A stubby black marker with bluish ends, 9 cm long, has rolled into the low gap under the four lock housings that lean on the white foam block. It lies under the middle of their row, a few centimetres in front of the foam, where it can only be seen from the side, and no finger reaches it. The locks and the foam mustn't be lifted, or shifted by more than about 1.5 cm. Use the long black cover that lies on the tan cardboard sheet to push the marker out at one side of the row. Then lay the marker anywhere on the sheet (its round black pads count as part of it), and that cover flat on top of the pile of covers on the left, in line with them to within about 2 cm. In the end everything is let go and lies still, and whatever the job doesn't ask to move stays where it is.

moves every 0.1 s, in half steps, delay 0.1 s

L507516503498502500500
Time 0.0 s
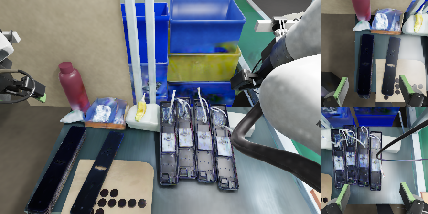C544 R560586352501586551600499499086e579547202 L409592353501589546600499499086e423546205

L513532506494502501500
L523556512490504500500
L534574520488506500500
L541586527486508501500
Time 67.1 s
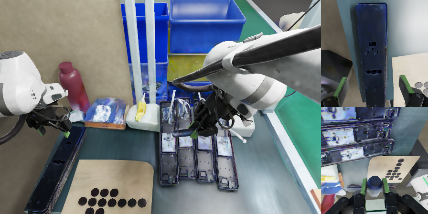C544 R524634356454589495506498400026e567520254 L398656370500600499599500488086e417521279

R437530477498490502490
R425534477496490503490
R442528482496492503490
R439530487497492505490
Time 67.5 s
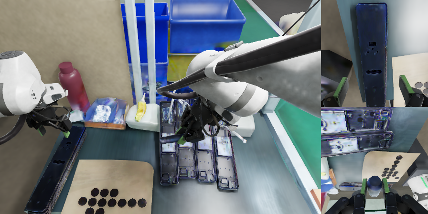C544 R513638352453588493511498401026e567520257 L398656370500600499599500488086e417521279

R433532492497494505490
R421536492497492507490
R436530493497494505490
R432532494497494505490
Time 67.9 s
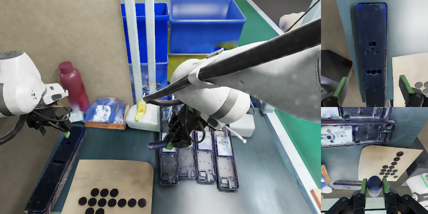C544 R501642350452587491516498401026e566520263 L398656370500600498599500488086e417521279

R430534496497494505490
R418538495497492507490
R434532496497494505490
R430534496495494505490
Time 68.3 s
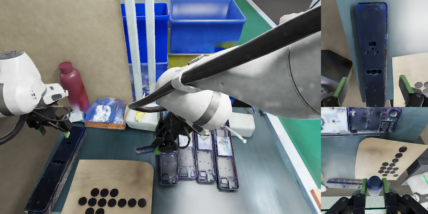C544 R492646348451586489518498402026e565520270 L398656370500600498599500488086e417521279

R428536497495494507490
R416538495495494507490
R432532496497494507490
R430534496497494505490
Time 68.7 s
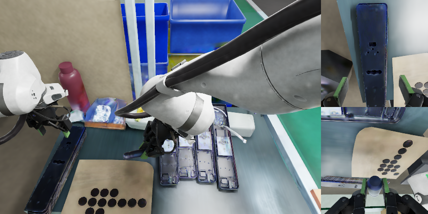C544 R482651347449585487522498402026e563522279 L398656371500600499599500488086e417521279

R426538497497494507490
R416540495495492507490
R435534498495494505490
R437544499495494505490
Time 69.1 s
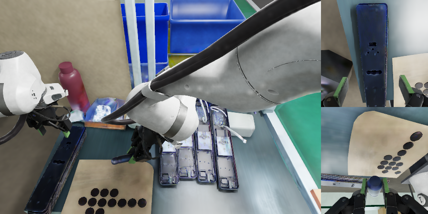C544 R471655345448584485525498403026e561525288 L398656371500600499599500488086e417521279

R437552501497494505490
R439556501499494504490
R435566500499492504490
R433572500497492505490
